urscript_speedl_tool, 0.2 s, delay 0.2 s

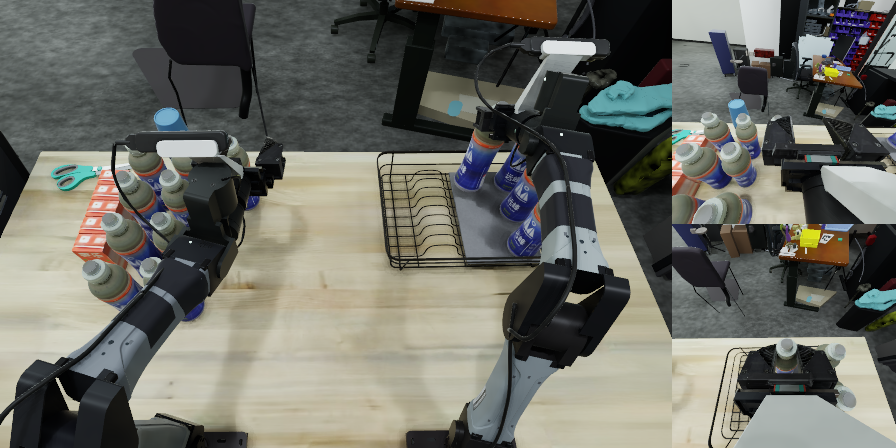R 339 580 602, -1 54 84, 100 1 1, 38. L -157 549 495, 5 13 99, 100 -6 -4, 67. Camera 848, 1 86 50, 100 -1 0

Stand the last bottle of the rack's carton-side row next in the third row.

speedl(in_tool([0.010, -0.073, -0.039, 0.11, -0.09, -0.04]), a=5) # right
rq_move(255) # right
speedl(in_tool([0.054, 0.094, -0.026, -0.26, 0.25, 0.02]), a=5) # left
rq_move(24) # left
